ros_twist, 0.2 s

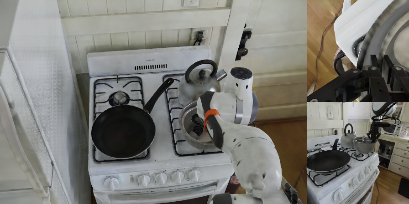R 510 -289 115, -1 1 -100, 82 57 0, 11. Camera -37 252 1220, 57 -25 -78, -41 -91 0

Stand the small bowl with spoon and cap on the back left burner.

twist: {linear: {x: -0.009, y: -0.004, z: 0.030}, angular: {x: 0.00, y: -0.01, z: 0.00}}
gripper: {position: 0.000}
